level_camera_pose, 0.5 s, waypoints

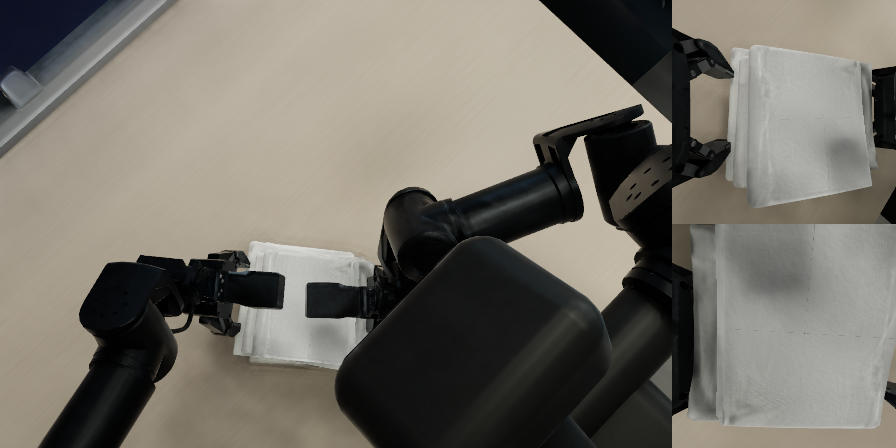R 58 1153 60, -17 99 0, 3 0 100, 84. L -148 1125 78, 30 95 -3, -10 0 -99, 84. Camera 1168, 0 99 17, 100 0 0
R514788265483599500503500600084 L463781270530595497490500401084

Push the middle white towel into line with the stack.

R517784265479598500501500600084 L466781268530595496489500401084
